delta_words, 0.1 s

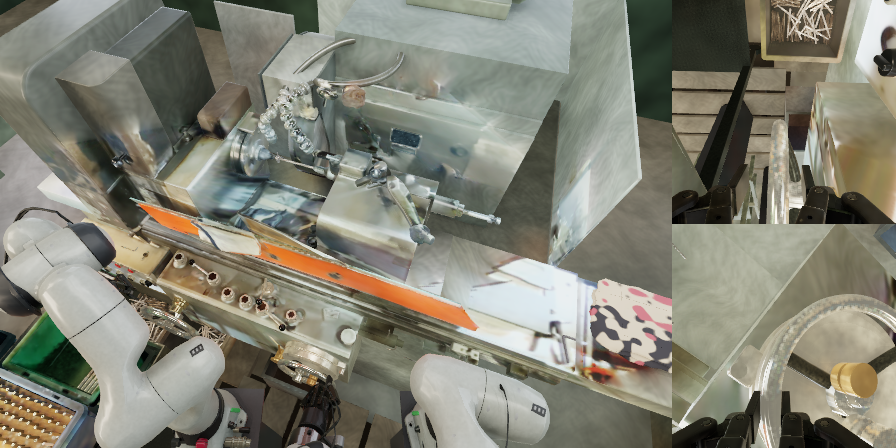R -52 1238 266, 22 41 88, -84 55 -5, 19. L -726 1218 510, 49 86 -14, 32 -2 95, 48. Camera 1169, -1 82 57, 100 2 0

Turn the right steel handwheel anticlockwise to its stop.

R left 12 up 18 away 6 tipaway 1 ccw 4 tipright 8 close 10 L right 0 open 1
